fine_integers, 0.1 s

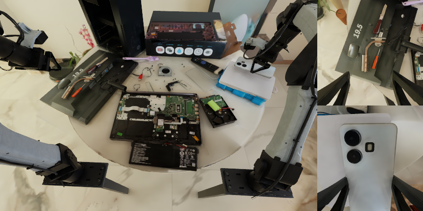R 472 -412 104, 13 12 -99, 84 -54 4, 73. L 323 433 209, 49 -4 -87, -8 -100 0, 71. Camera -77 -2 556, 57 5 -82, 5 -100 -3
47216,-41224,10368,-27088,-14871,-2597,7314,32263,43334,20929,30164,-1192,7935,7075

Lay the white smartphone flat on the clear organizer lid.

46631,-41160,8116,-26595,-14842,-2427,3326,32260,43345,20923,30180,-1177,7919,7048
